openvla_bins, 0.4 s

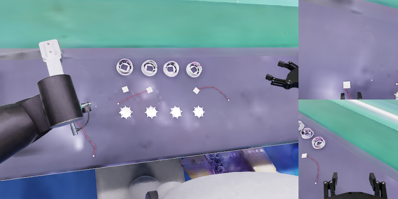R 425 -94 714, -66 -47 59, 72 -62 31, 69. L -216 39 623, -24 13 96, 92 -30 26, 28. Camera 707, 20 -24 -95

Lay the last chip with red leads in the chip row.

128 128 128 128 128 128 255 125 129 135 129 128 128 103
